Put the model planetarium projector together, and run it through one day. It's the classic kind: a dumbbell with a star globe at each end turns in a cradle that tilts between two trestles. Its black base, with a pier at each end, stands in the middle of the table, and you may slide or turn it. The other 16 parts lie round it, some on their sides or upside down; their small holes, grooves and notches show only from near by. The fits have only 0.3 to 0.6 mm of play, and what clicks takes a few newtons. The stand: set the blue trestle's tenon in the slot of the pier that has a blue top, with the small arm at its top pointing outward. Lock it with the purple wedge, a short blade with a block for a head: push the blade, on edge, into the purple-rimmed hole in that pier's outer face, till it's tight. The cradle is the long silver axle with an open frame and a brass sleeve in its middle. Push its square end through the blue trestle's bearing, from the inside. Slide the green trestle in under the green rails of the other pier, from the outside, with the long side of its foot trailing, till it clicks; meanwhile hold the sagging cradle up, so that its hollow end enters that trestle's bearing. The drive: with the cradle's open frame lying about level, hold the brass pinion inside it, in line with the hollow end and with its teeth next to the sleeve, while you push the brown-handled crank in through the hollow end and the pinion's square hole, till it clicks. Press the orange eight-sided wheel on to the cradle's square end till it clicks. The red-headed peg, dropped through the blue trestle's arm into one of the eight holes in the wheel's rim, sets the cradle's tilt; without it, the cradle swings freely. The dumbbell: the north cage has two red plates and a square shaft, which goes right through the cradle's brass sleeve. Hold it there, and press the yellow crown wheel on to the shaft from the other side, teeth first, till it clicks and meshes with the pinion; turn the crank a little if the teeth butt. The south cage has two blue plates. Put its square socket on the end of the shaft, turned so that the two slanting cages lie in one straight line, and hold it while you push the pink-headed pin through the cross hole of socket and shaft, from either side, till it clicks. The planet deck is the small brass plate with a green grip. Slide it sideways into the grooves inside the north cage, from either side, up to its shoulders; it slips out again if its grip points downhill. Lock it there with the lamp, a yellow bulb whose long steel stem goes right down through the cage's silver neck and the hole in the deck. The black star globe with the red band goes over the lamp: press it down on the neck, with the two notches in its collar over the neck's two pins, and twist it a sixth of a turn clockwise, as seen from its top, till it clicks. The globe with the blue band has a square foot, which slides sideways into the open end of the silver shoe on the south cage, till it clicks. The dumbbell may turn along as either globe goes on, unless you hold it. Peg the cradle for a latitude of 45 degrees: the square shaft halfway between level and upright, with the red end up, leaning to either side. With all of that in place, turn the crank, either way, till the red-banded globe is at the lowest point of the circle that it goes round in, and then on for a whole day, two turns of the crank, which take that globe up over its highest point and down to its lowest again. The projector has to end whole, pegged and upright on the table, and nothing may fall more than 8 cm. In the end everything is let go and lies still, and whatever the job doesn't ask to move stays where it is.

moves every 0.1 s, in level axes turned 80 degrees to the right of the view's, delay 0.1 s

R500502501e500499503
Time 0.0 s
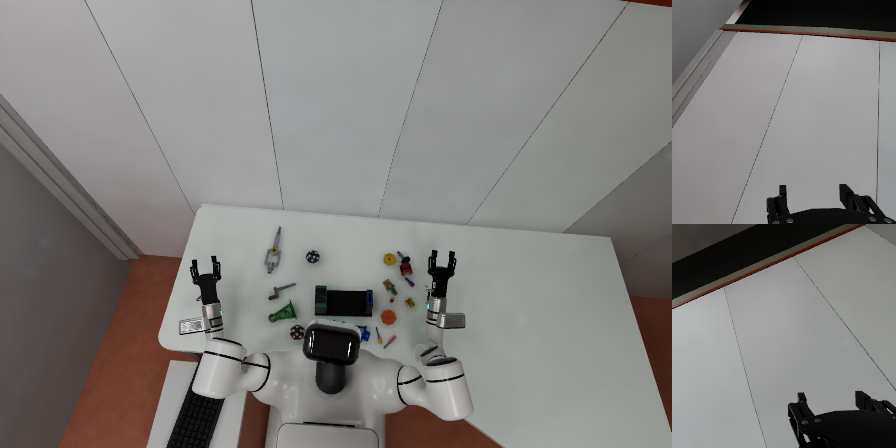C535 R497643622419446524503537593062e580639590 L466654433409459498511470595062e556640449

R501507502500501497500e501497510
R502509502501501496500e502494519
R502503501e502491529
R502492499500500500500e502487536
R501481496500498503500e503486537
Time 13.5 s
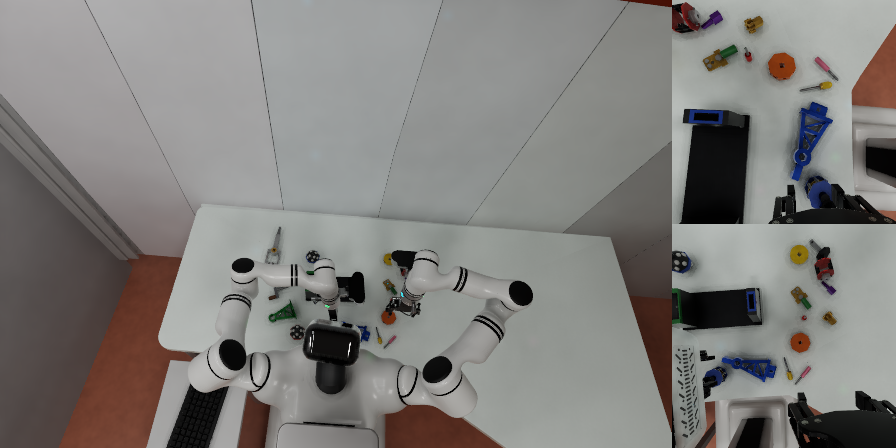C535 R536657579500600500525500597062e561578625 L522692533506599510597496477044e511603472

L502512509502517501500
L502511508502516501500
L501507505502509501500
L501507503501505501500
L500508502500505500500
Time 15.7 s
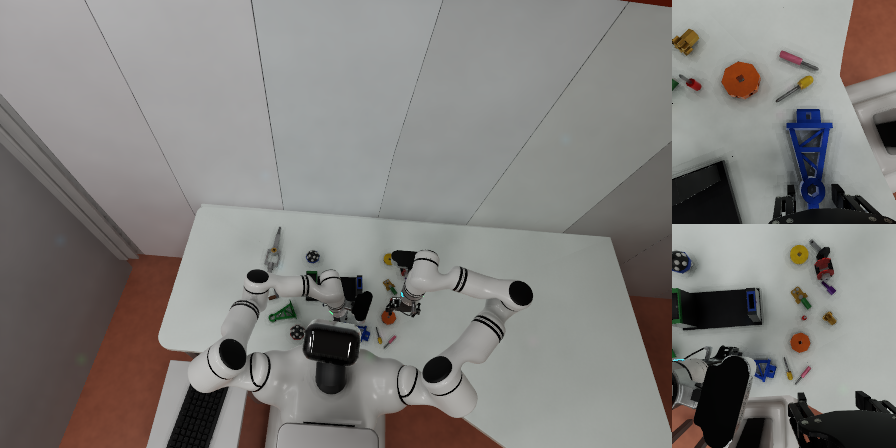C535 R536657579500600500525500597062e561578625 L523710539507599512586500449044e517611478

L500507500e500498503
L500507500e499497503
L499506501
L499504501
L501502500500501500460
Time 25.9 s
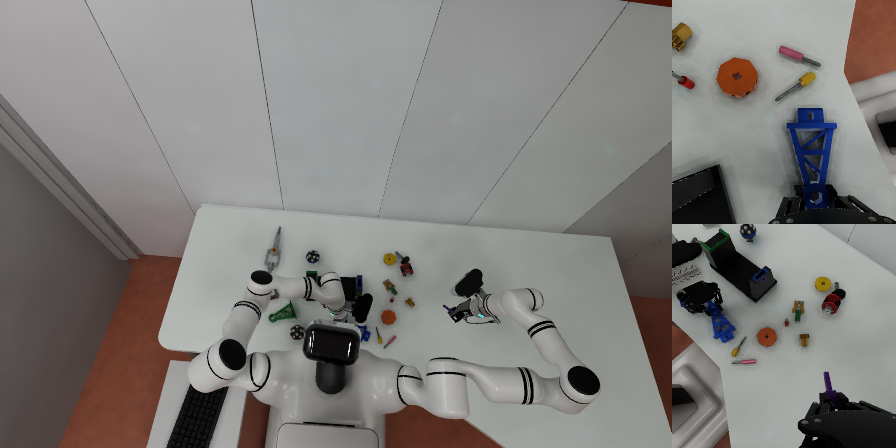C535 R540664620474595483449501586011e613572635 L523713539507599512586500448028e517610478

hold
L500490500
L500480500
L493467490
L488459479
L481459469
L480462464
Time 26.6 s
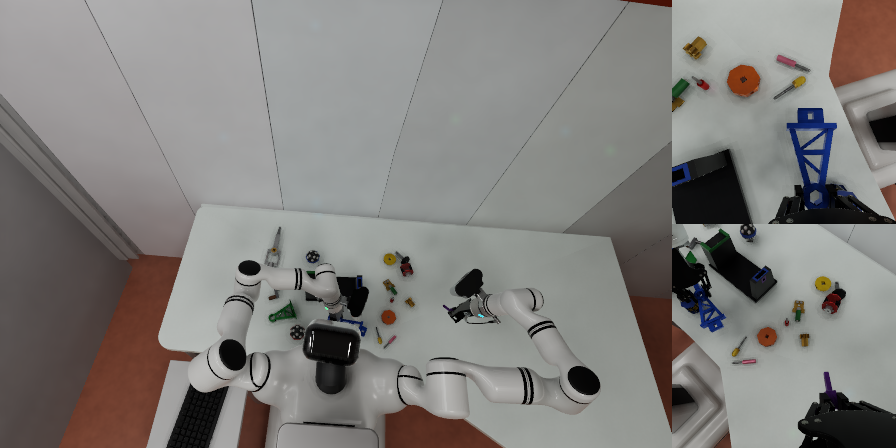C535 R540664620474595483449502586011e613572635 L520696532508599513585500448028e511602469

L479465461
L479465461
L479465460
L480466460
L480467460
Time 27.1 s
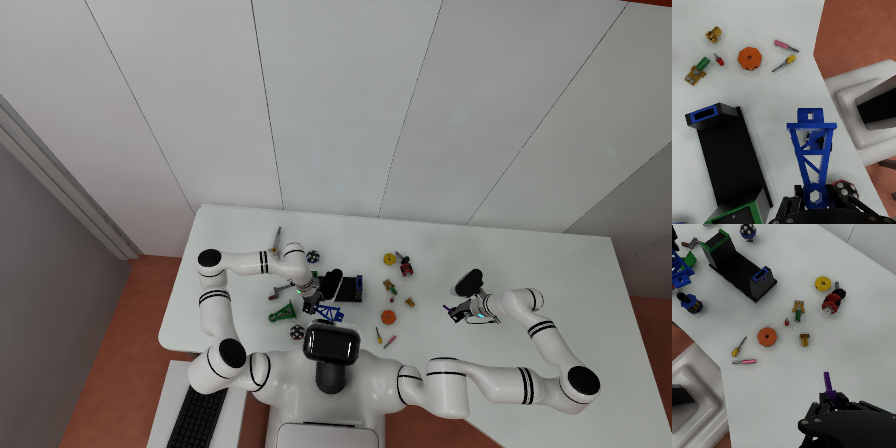C535 R540664620474595483449502586011e613572635 L511678512508599512585500448028e507590449

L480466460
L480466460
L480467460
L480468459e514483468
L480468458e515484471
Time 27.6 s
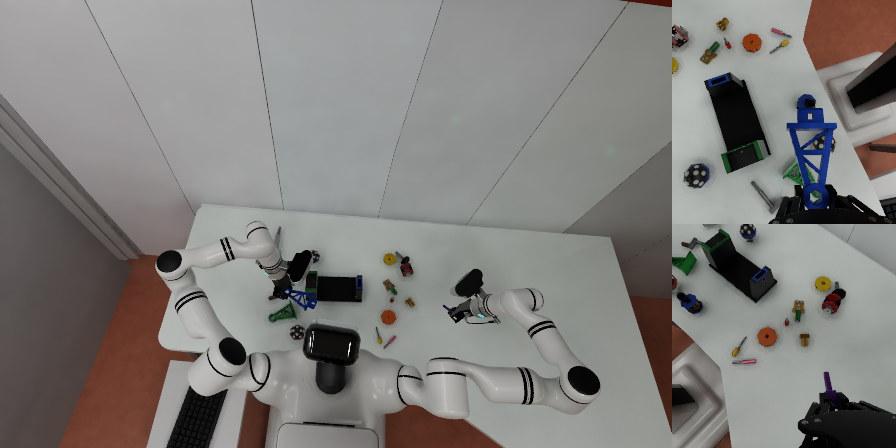C535 R540664620474595483449502586011e613572635 L500660492507599513585501447028e511577432

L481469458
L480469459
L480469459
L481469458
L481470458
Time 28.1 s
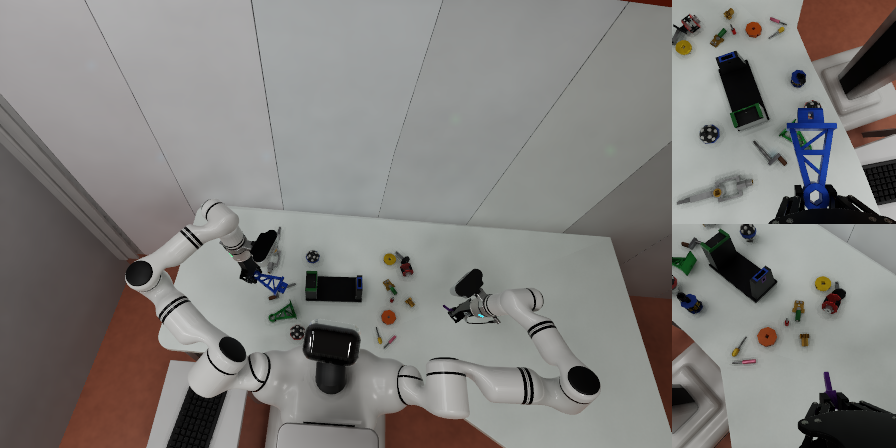C535 R540664620474595483449502586011e613572635 L490644470507599512585500447028e518569422

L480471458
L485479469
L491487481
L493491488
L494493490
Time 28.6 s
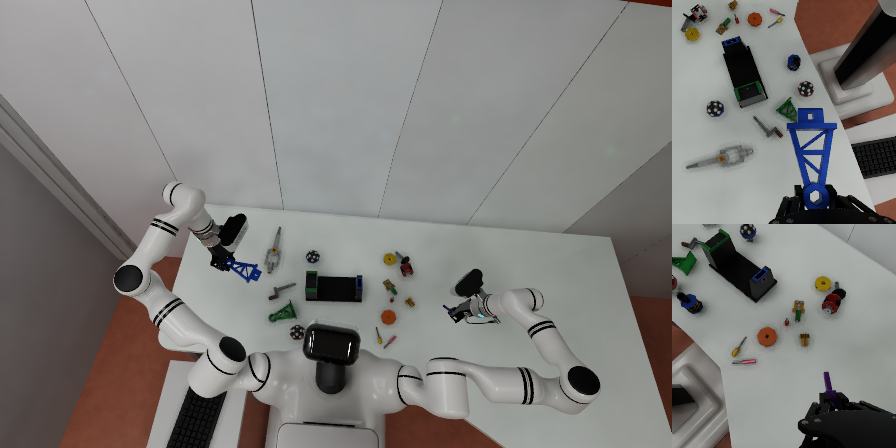C535 R540664620474595483449502586011e613572635 L484635456508599512586500448028e521564419

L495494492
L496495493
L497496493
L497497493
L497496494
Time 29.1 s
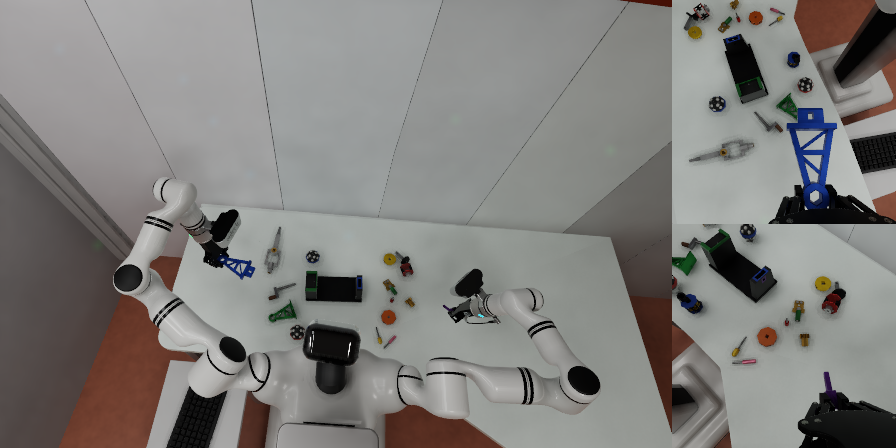C535 R540664620474595483449502586011e613572635 L482633452507599513586500448028e521563419

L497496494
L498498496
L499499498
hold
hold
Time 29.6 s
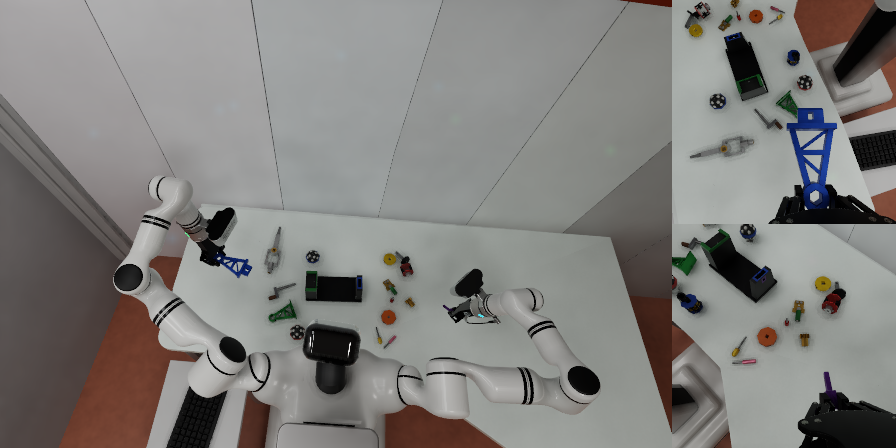C535 R540664620474595483449502586011e613572635 L481632450507599512586500448028e521563420

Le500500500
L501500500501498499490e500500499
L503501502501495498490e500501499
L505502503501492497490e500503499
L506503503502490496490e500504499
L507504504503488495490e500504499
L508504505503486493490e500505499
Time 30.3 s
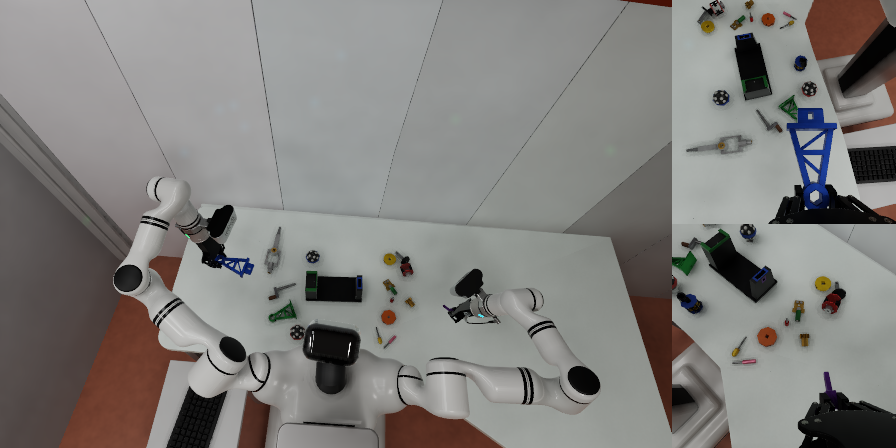C535 R540664620474595483449502586011e613572635 L483633451510598516593496463028e521564419

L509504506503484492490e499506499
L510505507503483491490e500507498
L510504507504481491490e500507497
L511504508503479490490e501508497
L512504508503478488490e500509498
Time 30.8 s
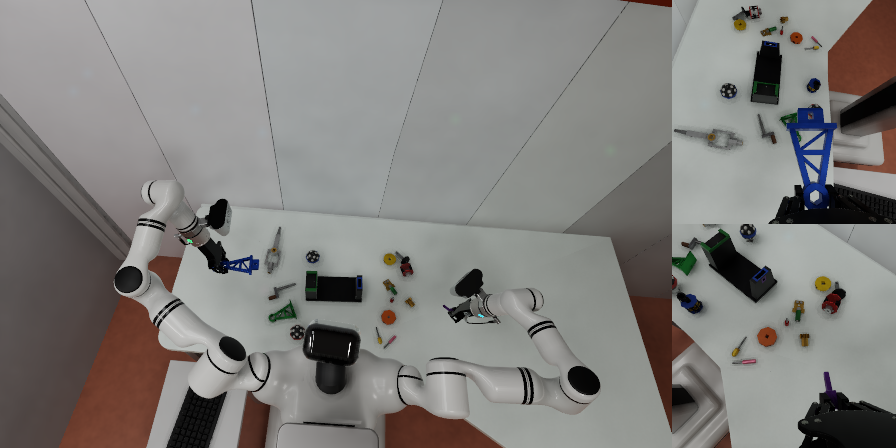C535 R540664620474595483449502586011e613572635 L488635455518595526598482496028e521567418

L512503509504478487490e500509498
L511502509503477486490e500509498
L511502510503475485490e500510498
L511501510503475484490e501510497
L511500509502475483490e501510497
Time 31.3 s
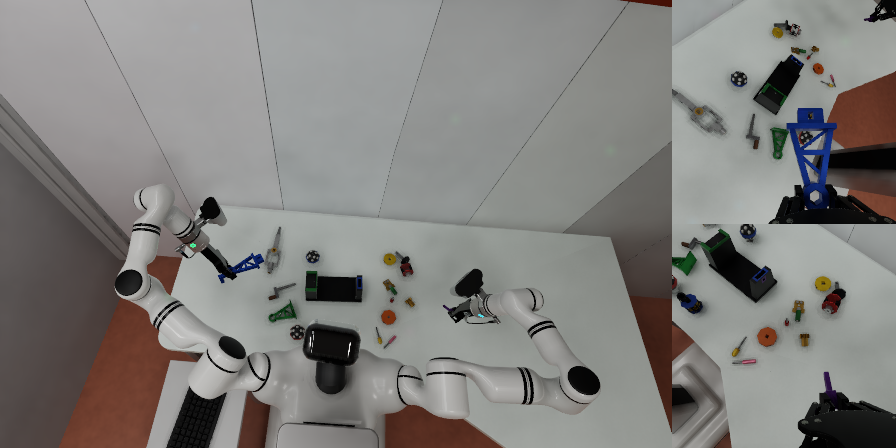C535 R540664620474595483449502586011e613572635 L493636459527587541582457537028e522572417

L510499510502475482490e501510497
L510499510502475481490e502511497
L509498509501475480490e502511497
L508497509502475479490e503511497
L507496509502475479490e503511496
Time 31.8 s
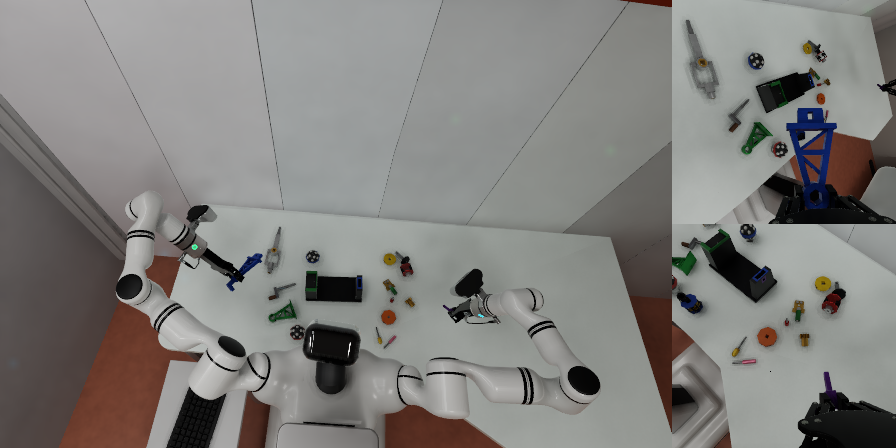C535 R540664620474595483449502586011e613572635 L498635464533575557536434566028e522577415

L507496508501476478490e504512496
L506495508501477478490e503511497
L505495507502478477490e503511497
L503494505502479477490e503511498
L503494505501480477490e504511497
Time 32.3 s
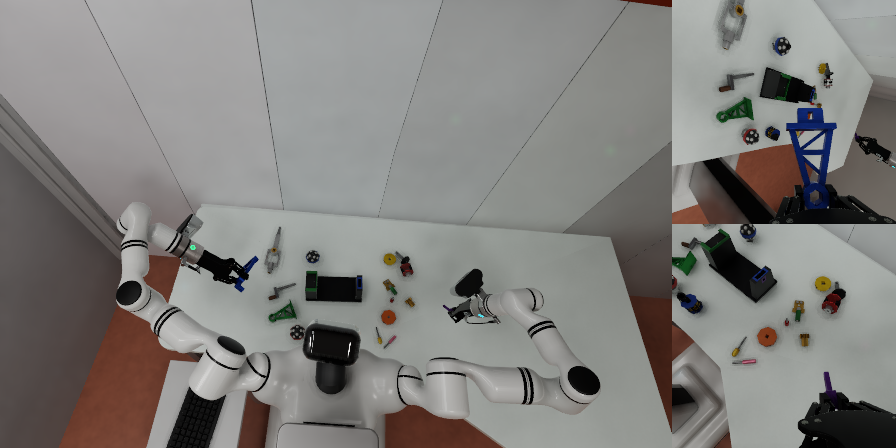C535 R540664620474595483449502586011e613572635 L501632467534560572476431569028e524582414

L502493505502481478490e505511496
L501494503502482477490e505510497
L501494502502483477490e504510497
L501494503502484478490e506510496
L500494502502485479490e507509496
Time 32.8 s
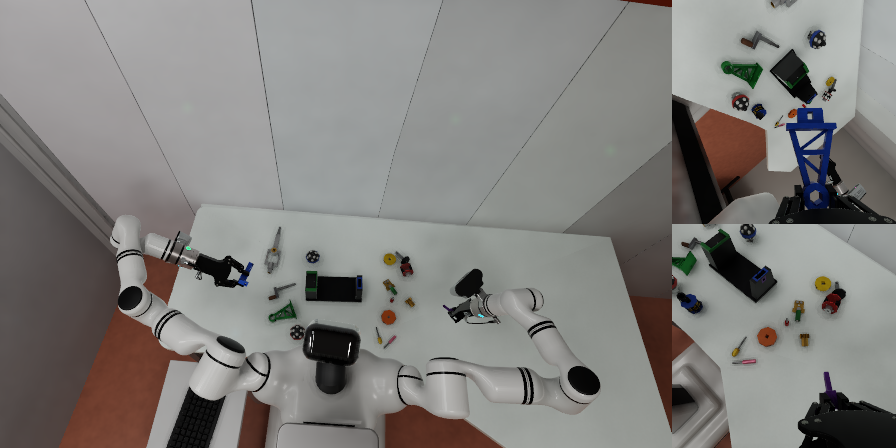C535 R540664620474595483449502586011e613572635 L501629469530545584430451552028e526587413

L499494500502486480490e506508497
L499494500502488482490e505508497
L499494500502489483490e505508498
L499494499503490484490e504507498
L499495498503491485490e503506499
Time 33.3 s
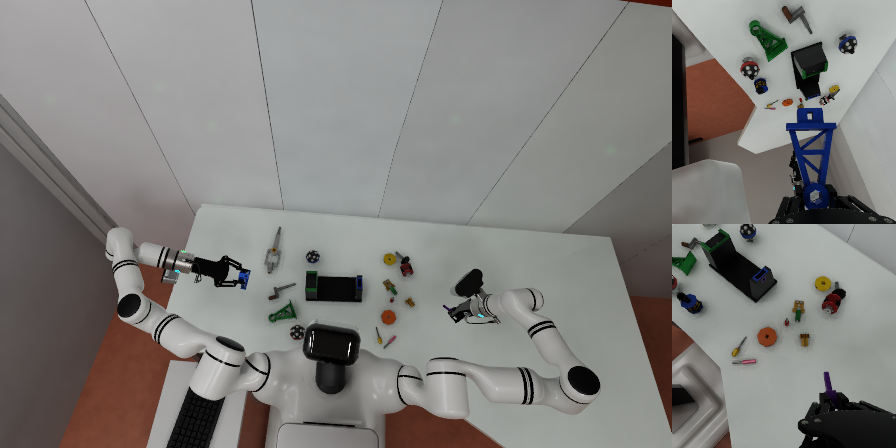C535 R540664620474595483449502586011e613572635 L500626469524534591408478532028e529591411

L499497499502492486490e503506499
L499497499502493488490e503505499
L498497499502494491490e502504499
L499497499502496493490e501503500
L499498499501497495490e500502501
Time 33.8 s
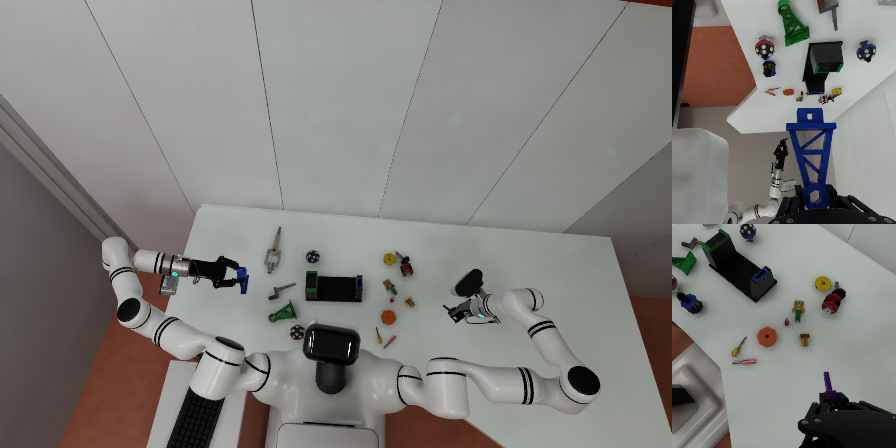C535 R540664620474595483449502586011e613572635 L500625468520527594402497521028e530593411

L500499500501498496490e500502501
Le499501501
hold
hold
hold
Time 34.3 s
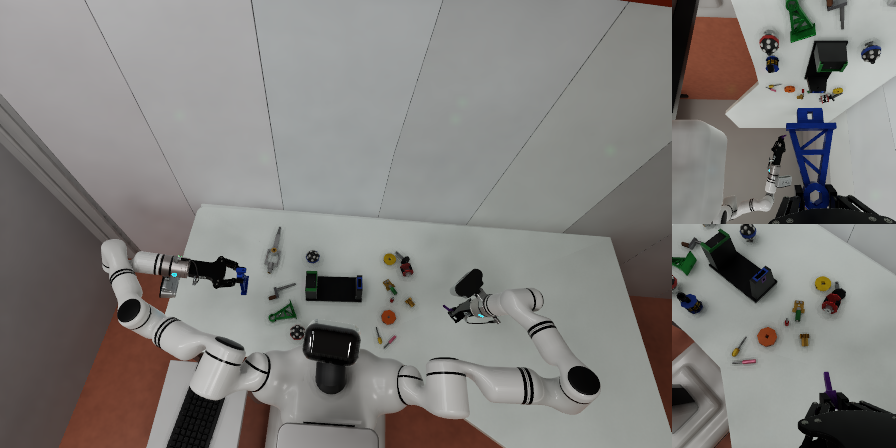C535 R540664620474595483449502586011e613572635 L500625468519526595402500520028e530593411

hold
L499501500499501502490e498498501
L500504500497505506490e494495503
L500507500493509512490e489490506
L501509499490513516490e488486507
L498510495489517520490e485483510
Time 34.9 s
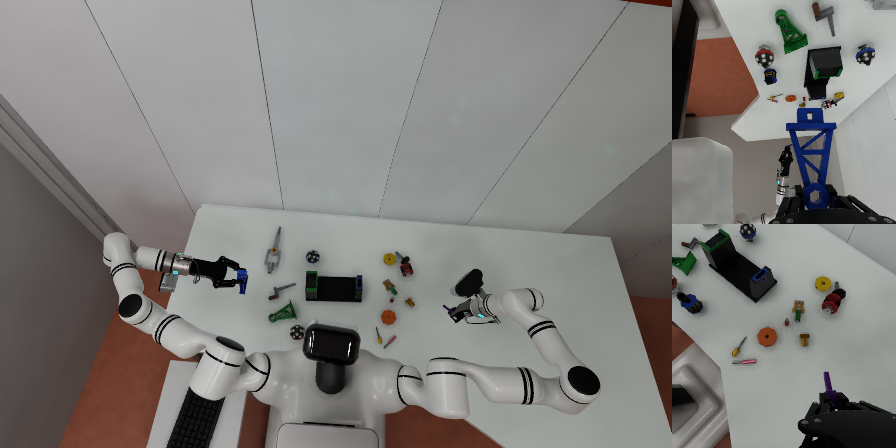C535 R540664620474595483449502586011e613572635 L500628468525537589406487532028e527589413

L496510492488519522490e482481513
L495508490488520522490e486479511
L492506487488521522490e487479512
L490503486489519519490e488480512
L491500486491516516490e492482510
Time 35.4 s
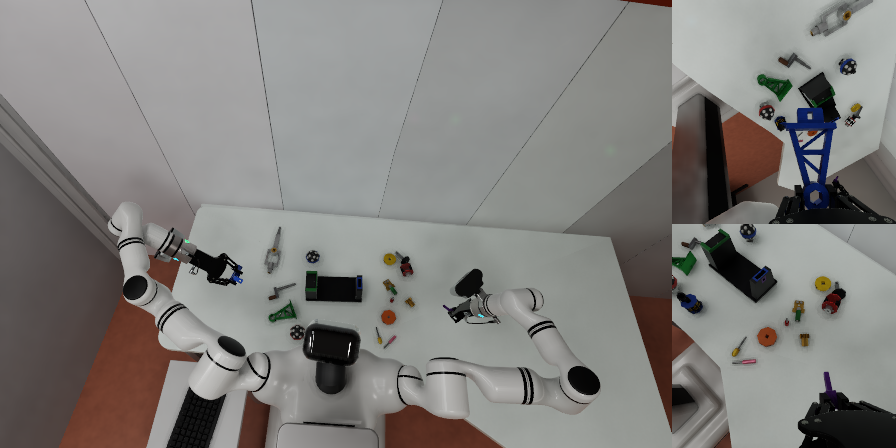C535 R540664620474595483449502586011e613572635 L497632462533566568435464567028e520581418

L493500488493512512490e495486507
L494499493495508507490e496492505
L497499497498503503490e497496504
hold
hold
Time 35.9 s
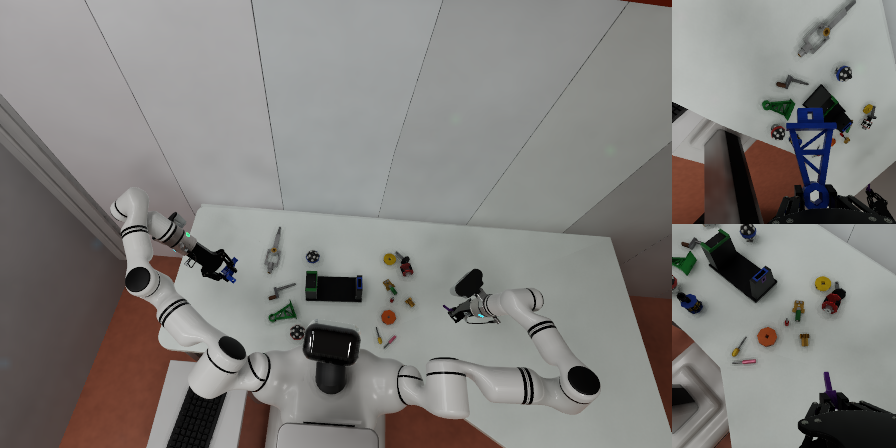C535 R540664620474595483449502586011e613572635 L495632458533574559448462577028e518576420

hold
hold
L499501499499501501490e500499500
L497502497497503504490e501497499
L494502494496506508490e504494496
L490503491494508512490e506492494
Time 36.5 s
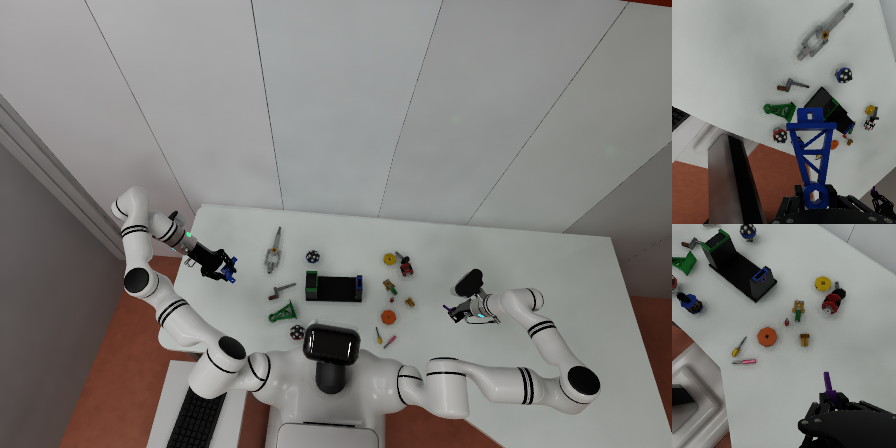C535 R540664620474595483449502586011e613572635 L494633457531578555454462580028e519575419

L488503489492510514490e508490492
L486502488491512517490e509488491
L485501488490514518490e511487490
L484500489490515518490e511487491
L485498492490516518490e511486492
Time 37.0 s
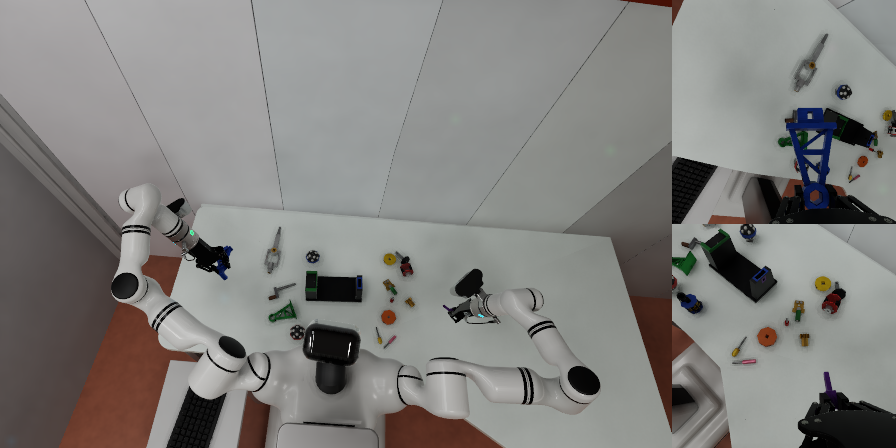C535 R540664620474595483449502586011e613572635 L487634452516592535486467593028e524569415

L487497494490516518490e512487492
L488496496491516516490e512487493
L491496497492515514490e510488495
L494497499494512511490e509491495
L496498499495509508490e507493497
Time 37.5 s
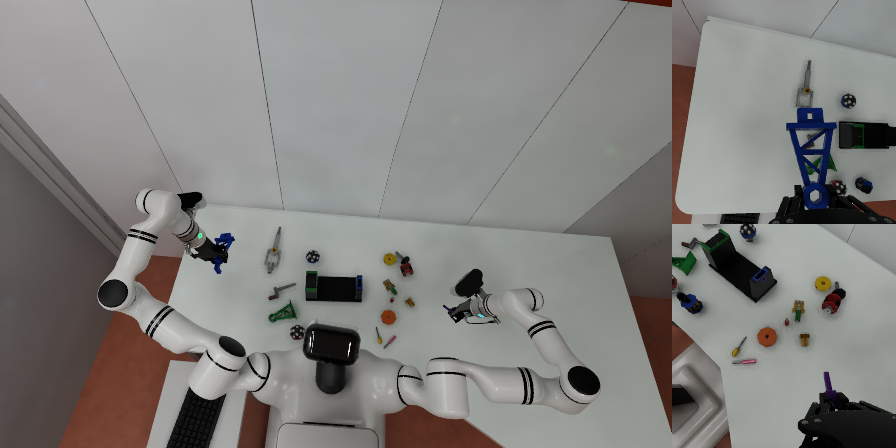C535 R540664620474595483449502586011e613572635 L482632451497598519520481596028e529563412

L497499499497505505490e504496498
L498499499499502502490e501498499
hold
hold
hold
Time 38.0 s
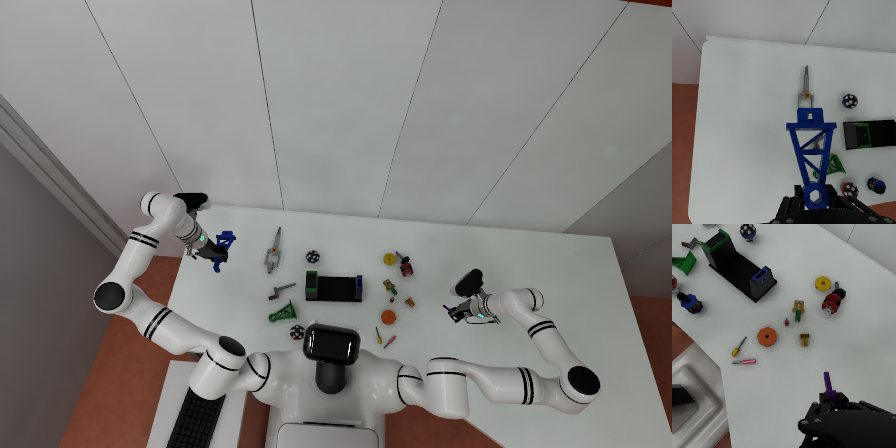C535 R540664620474595483449502586011e611573635 L481632451494598517525485596028e530562411

hold
R490502488
R481504477
R474503470
R474505471
R475506471
R475507470
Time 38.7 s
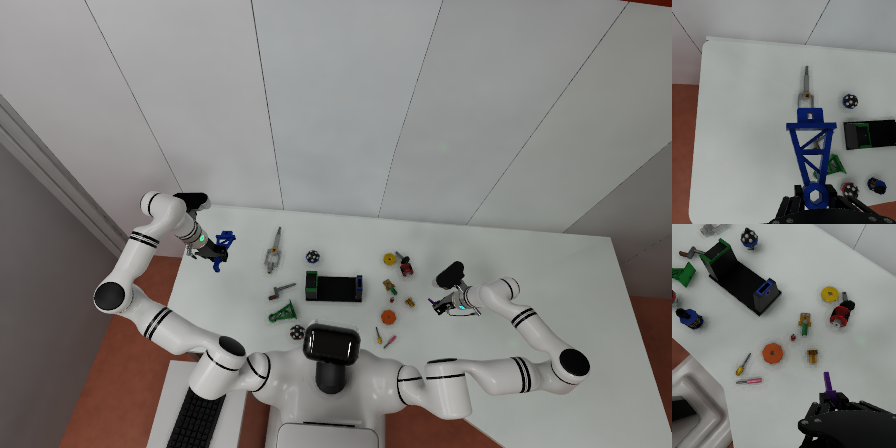C535 R530667608475595484451502587011e601578637 L481632450494598517525485596028e530562411

R484504481
R485504481499499501490
R482509477500502501490
R476509470500501502490
R485505480
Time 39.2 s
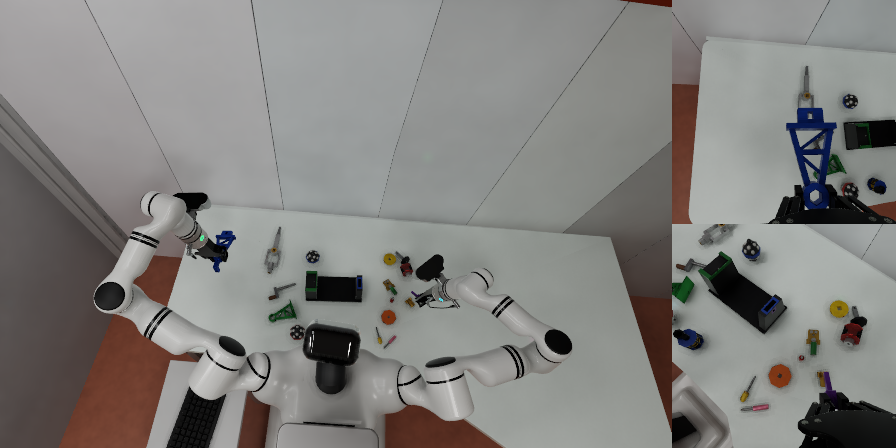C535 R521671597473595484453501588011e589585636 L481632450494598517525485596028e530562411

R485505481499502502490
R481510478499506502490
R477510470498505502490
R486505480
R486506481499502502490
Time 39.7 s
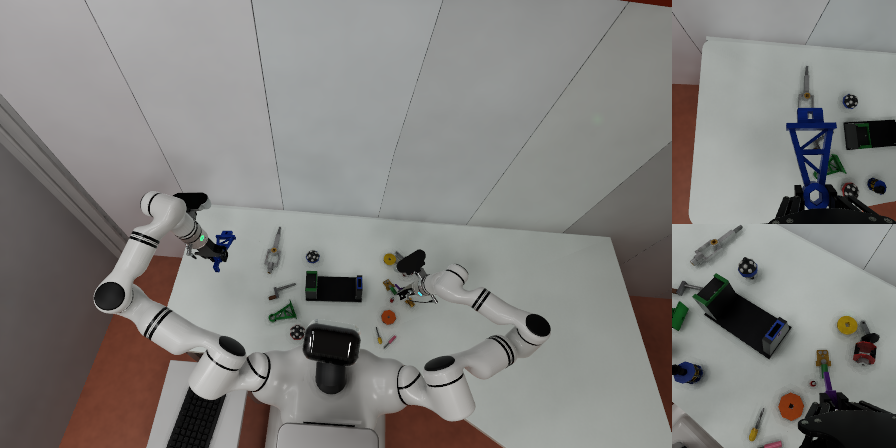C535 R512674587469594484459502591011e578592633 L481632450494598517525485596028e530562411

R482511478499506502490
R478512470499505503490
R487506480
R487506480499502501490
R482511478499505502490
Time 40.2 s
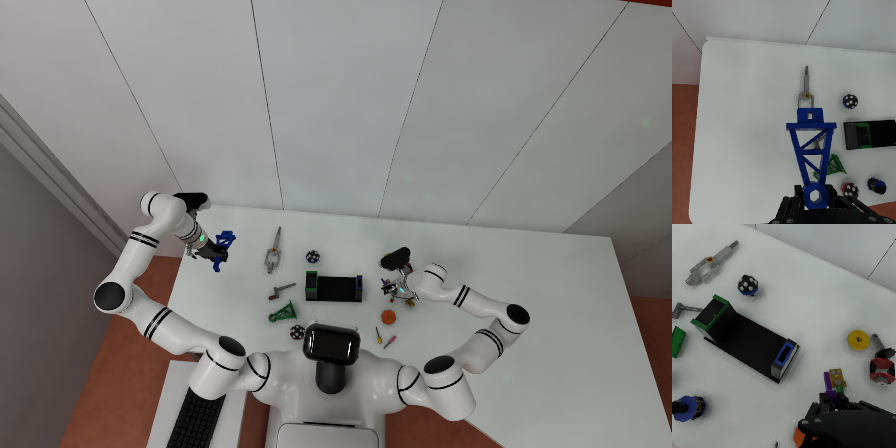C535 R504679578465593487469502595011e569599627 L481632450494598517525485596028e530562411

R478512470498505503490
R488507480498502501490
R488507480499502501490
R482511477499506502490
R479513469498505503490
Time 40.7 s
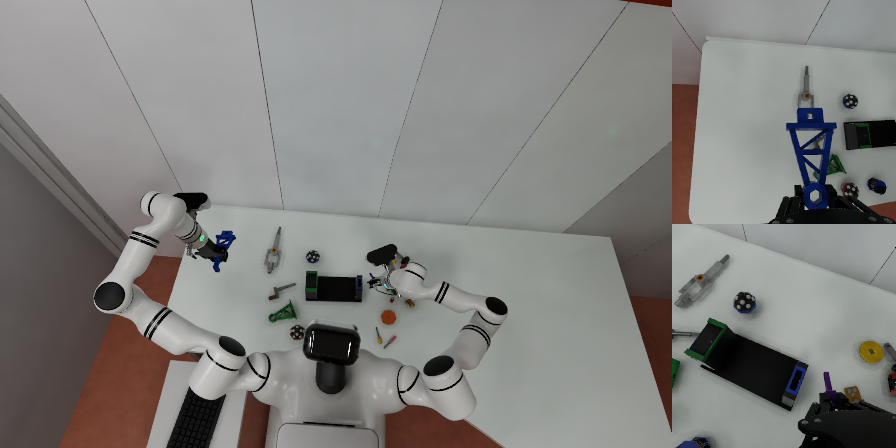C535 R495684567460591489478503598011e561606618 L481632450494598517525485596028e530562411

R488508480499502502490
R488508480498503502490
R482511477498506502490
R480513469498505502490
R488507478498502502490
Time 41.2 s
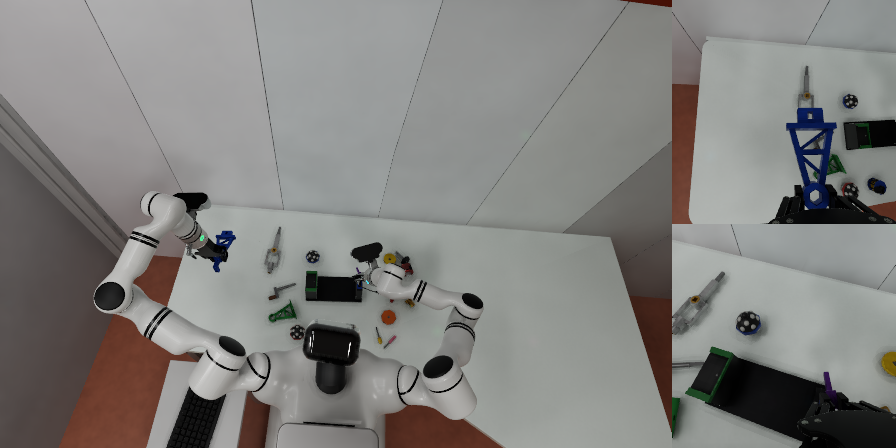C535 R485690557456589490488505599011e555612607 L481632450494598517525485596028e530562411

R489508480498503502490
R483513478498506503490
R481515469497506503490
R489508479498503502490
R489509479498503502490
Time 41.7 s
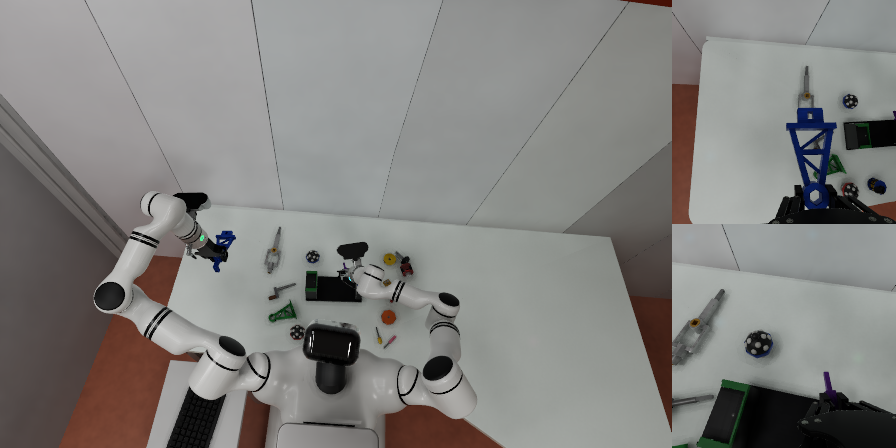C535 R478695547451587491496508600011e551617595 L481632450494598517525485596028e530562411

R483514478497507503490
R484514472496506503490
R490509478497503503490
R493510485498503502490
R493512489499504502490e495498484
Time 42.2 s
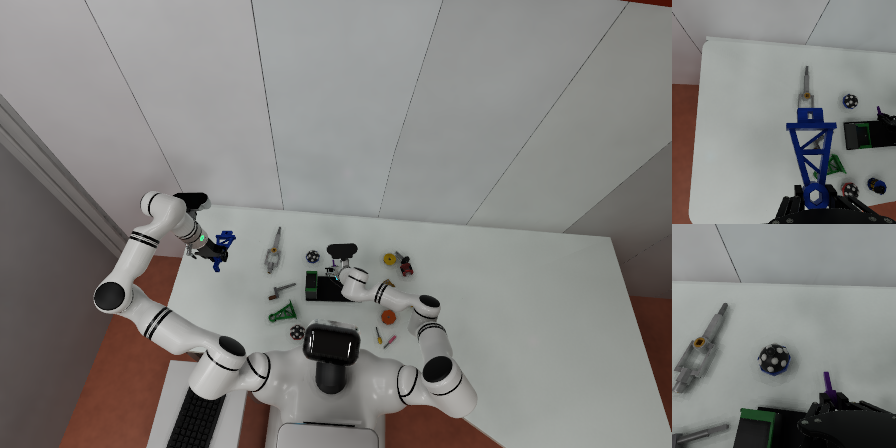C535 R471701539446584493507512599011e550620584 L481632450494598517525485596028e530562411

R494511488498503502490e495497486
R495507489498501502490
R497507493
R499507495
R500506496
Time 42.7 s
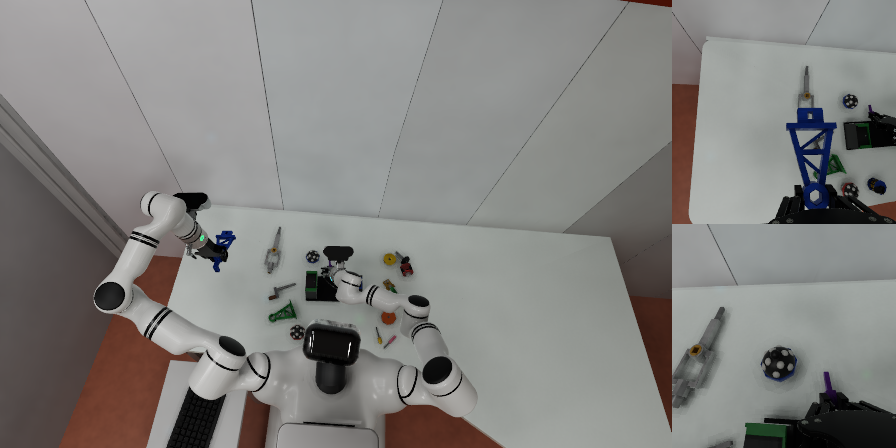C535 R469706536444583494511515598011e549620579 L481632450494598517525485596028e530562411

R501506497e496495496
R501507498e495494496
R498505499
R498503500
R500502497
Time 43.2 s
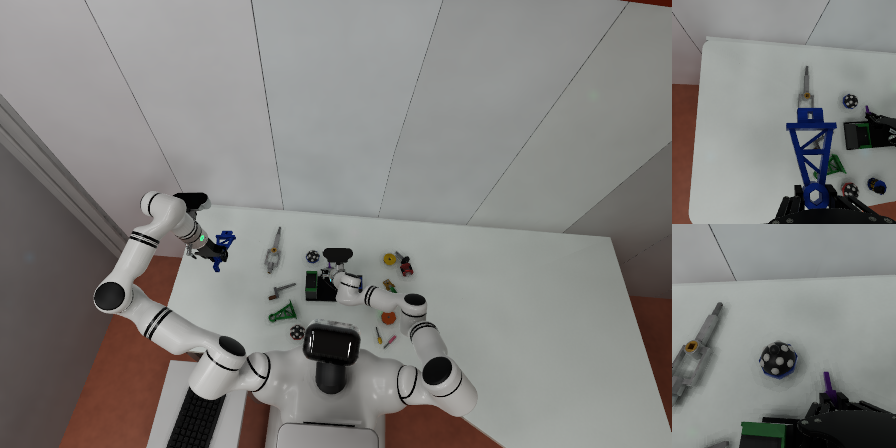C535 R469709536444583494511514598011e548619578 L481632450494598517525485596028e530562411

R501500497
R501500498
hold
hold
hold
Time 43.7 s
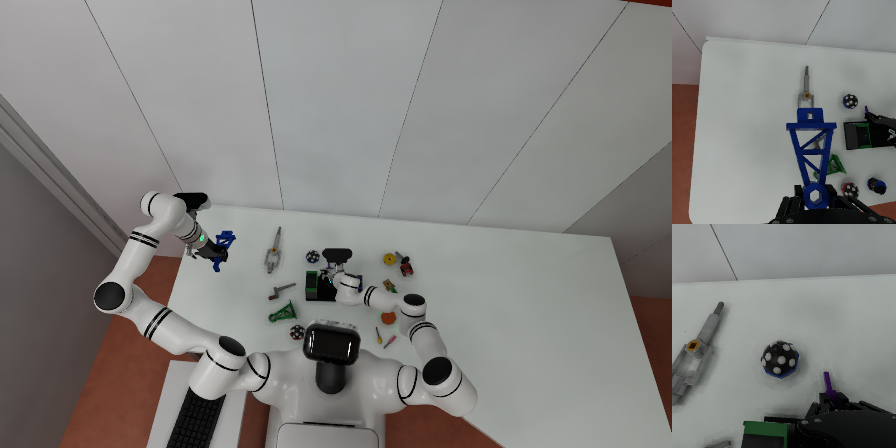C535 R469709536444583494510515598011e548619577 L481632450494598517525485596028e530562411

hold
R501504499
R502508499
R502507499
R502506499
R502506499
R504505499e497496497
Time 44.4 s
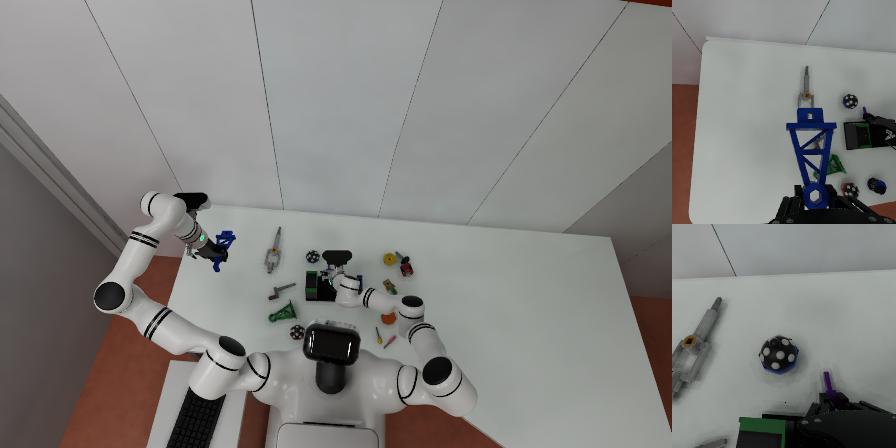C535 R469712536444583494510514598011e548620576 L481632450494598517525485596028e530562411

R504504498e496495499
R503499498
R507499498
R507500499
R510502499500499499490
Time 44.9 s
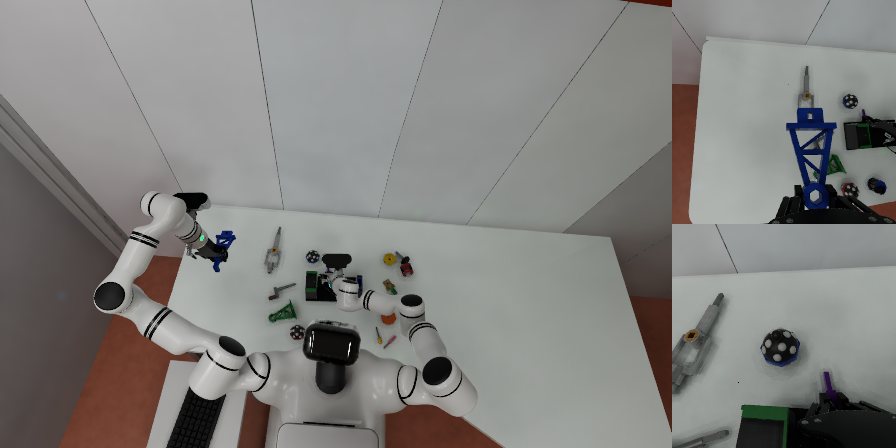C535 R471712535443582493509514599011e548619577 L481632450494598517525485596028e530562411

R512502498
R513503498500499499490e498496506
R513503497500498499490e497495506
R512501497
R512502496499499499490
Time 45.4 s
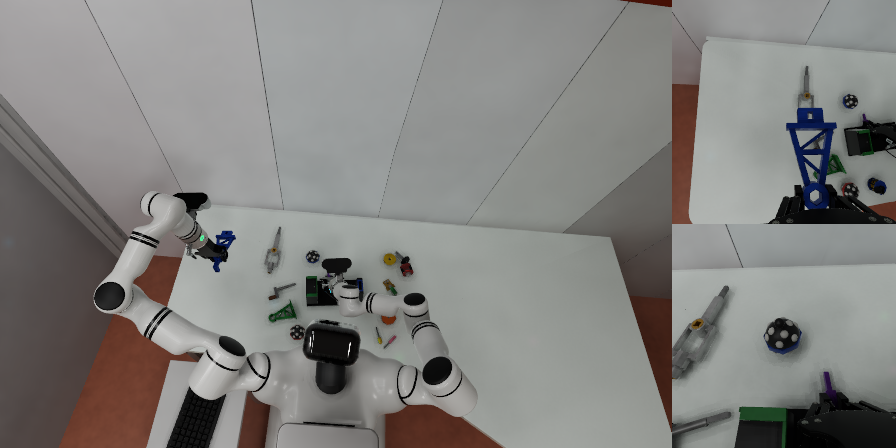C535 R476712534444582492506514599011e548619580 L481632450494598517525485596028e530562411

R512502497
R513502497499498499490
R513503497
R513503497500499499490e498497503
R514503497500498498490e497496503
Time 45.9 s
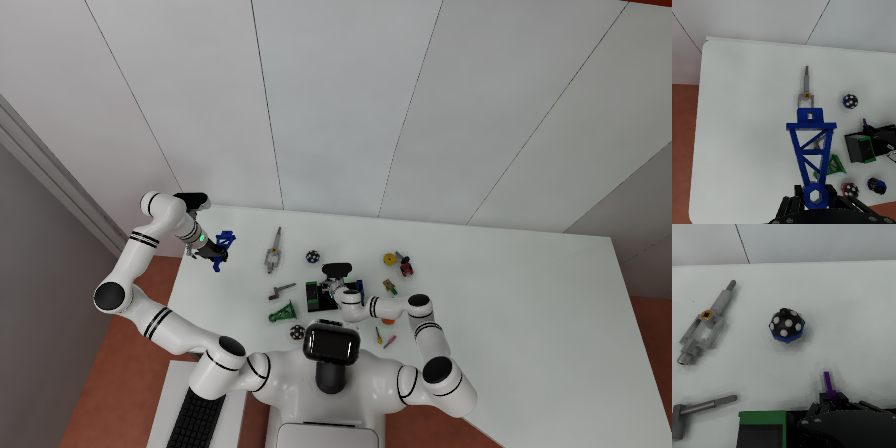C535 R480712533443582490503514599011e549619583 L481632450494598517525485596028e530562411

R514502496
R510503497
R510503497
R511503497499499499490
R512503497
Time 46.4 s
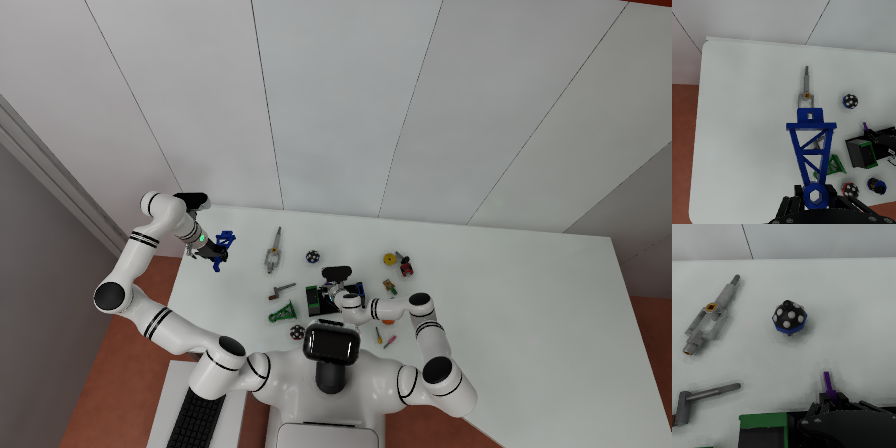C535 R483712532444582489501514599011e548618584 L481632450494598517525485596028e530562411

R509503498
R505502498e495494498
R501501499e494492497
hold
R502501499
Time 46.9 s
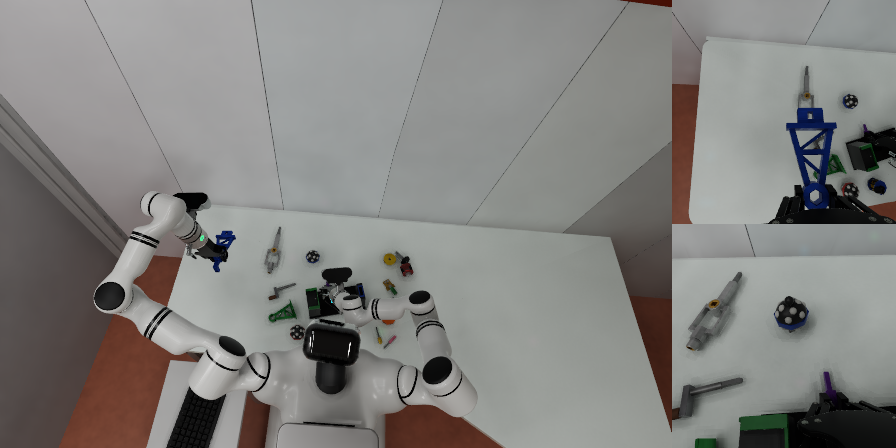C535 R484712532444582489501515599011e547617584 L481632450494598517525485596028e530562411

R502501499
R502501499
R502501499
R502501499
R502501499
hold
R498500499
R494500499
R495500504502500500490
R496499508504500500490
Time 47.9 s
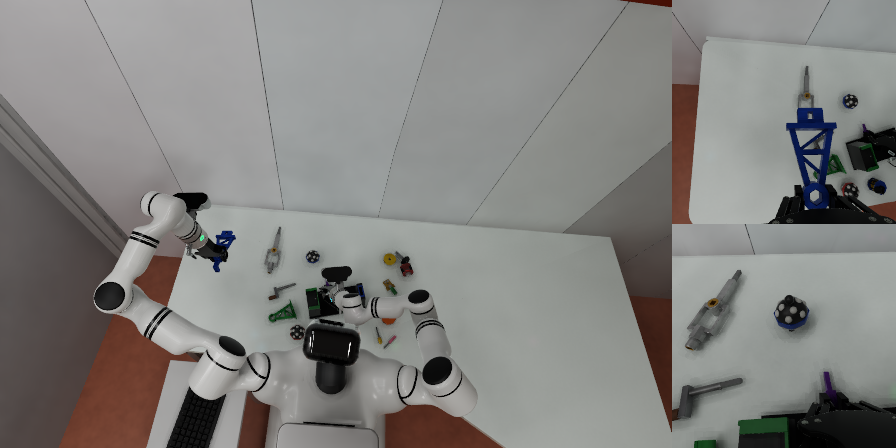C535 R484713532446583489501514599011e547616583 L481632450494598517525485596028e530562411

R496499510505500500490
R496498511505500500490
R497498507
R496498508503501500490
R496499511504501500490
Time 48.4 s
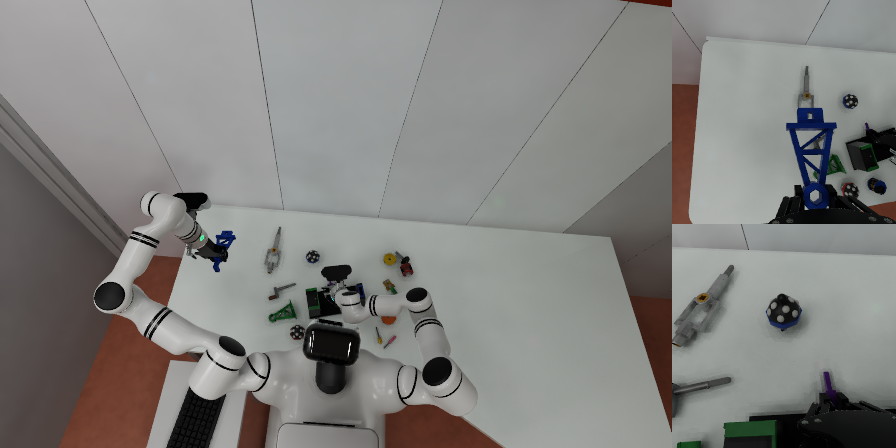C535 R484713536447585494501508600011e545615582 L481632450494598517525485596028e530562411

R495498512505501500490
R496498512505500500490e494491495
R497498507503500500490e495492496
R495497507503500500490
R495498510504500500490
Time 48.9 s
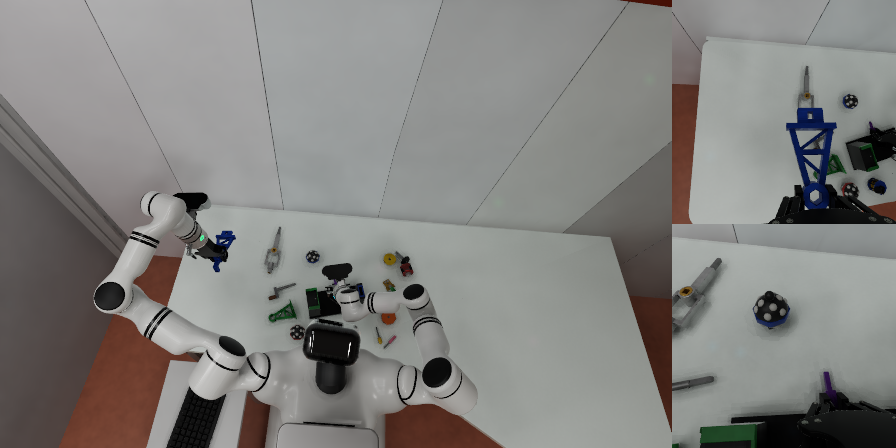C535 R483713540449586500502501600011e544613581 L481632450494598517525485596028e530562411

R495498511505501500490
R496499511505501500490
R497498506
R500499503
R502500502
